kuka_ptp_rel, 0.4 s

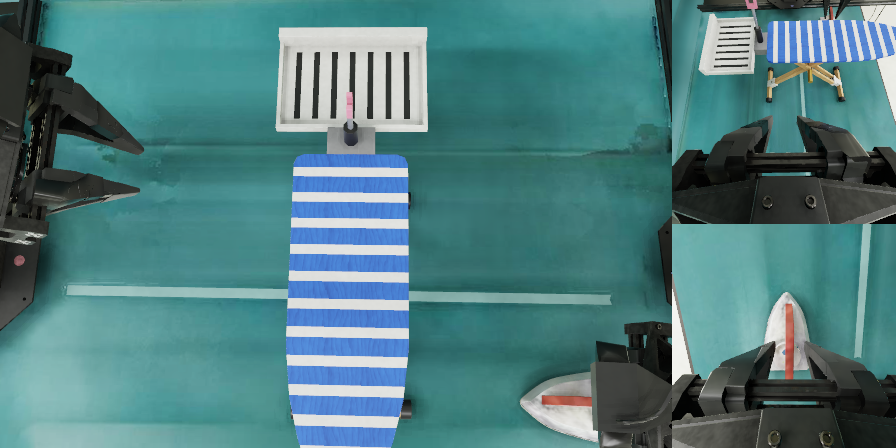R joints 52 -15 56 -26 41 73, -155 -269 67, 3 34 -94, 100 -6 0, 31. L joints 19 -47 48 -22 43 29, 37 194 263, -1 -77 -64, -100 2 0, 28. Camera -164 5 799, 27 1 -96, 0 -100 -1

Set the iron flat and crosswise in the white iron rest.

R: GRIP(31.8)
L: PTP_REL {A1 -0.19, A2 0.09, A3 -0.27, A4 0.25, A5 0.02, A6 -0.36}
L: GRIP(29.7)
